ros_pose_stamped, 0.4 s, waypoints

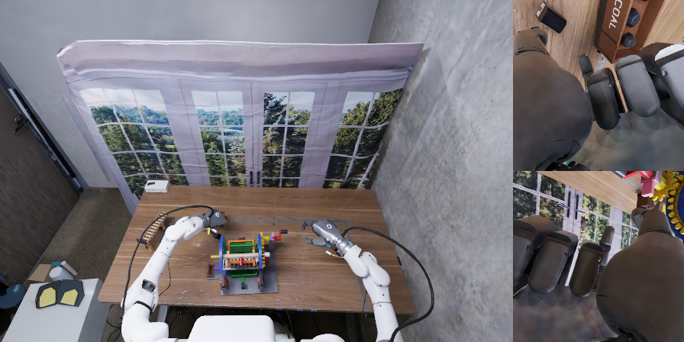R 528 -255 234, 32 48 -81, -92 -5 -39, 28, tips -72 -142 226, -70 -179 227, -35 -148 128, -15 -150 123, 1 -156 117. L 643 169 75, 13 22 -97, 89 -46 1, 46, tips -62 143 221, -61 198 222, -27 155 120, -5 155 118, 13 161 109. Camera -129 -55 1312, 70 1 -71, 1 -100 -1
right_pose: {position: {x: 0.5281, y: -0.2548, z: 0.2343}, orientation: {x: -0.723, y: 0.620, z: 0.036, w: 0.303}}
right_gripper: {position: 0.0283}
right_thumb: {thumb_x: -0.0722, thumb_y: -0.1425, thumb_z: 0.2262}
right_index: {index_x: -0.0700, index_y: -0.1787, index_z: 0.2274}
right_middle: {middle_x: -0.0346, middle_y: -0.1476, middle_z: 0.1282}
right_ring: {ring_x: -0.0148, ring_y: -0.1498, ring_z: 0.1226}
right_little: {little_x: 0.0011, little_y: -0.1559, little_z: 0.1174}
left_pose: {position: {x: 0.6433, y: 0.1688, z: 0.0747}, orientation: {x: -0.847, y: -0.516, z: -0.114, w: 0.061}}
left_gripper: {position: 0.0461}
left_thumb: {thumb_x: -0.0616, thumb_y: 0.1425, thumb_z: 0.2214}
left_index: {index_x: -0.0606, index_y: 0.1982, index_z: 0.2218}
left_middle: {middle_x: -0.0272, middle_y: 0.1552, middle_z: 0.1198}
left_ring: {ring_x: -0.0051, ring_y: 0.1547, ring_z: 0.1177}
left_little: {little_x: 0.0132, little_y: 0.1609, little_z: 0.1090}

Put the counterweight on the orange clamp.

right_gripper: {position: 0.0303}
right_thumb: {thumb_x: -0.0721, thumb_y: -0.1428, thumb_z: 0.2262}
right_index: {index_x: -0.0699, index_y: -0.1786, index_z: 0.2273}
right_middle: {middle_x: -0.0346, middle_y: -0.1477, middle_z: 0.1281}
left_pose: {position: {x: 0.6423, y: 0.1733, z: 0.0419}, orientation: {x: -0.847, y: -0.516, z: -0.112, w: 0.062}}
left_gripper: {position: 0.0484}
left_index: {index_x: -0.0605, index_y: 0.1981, index_z: 0.2218}
left_middle: {middle_x: -0.0271, middle_y: 0.1551, middle_z: 0.1199}
left_little: {little_x: 0.0132, little_y: 0.1610, little_z: 0.1088}
